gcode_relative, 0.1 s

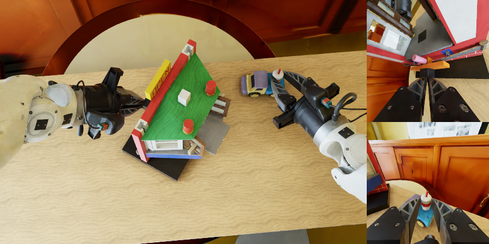R 459 -232 130, 86 39 -33, 41 -91 0, 22. L 440 63 147, 18 -70 -69, -63 46 -63, 0. Camera 110 14 1064, 29 -4 -96, -12 -99 0

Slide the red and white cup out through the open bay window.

T1 G91 G1 X0.0 Y0.0 Z-1.9 A0.4 B0.1 C-0.5 S0.0
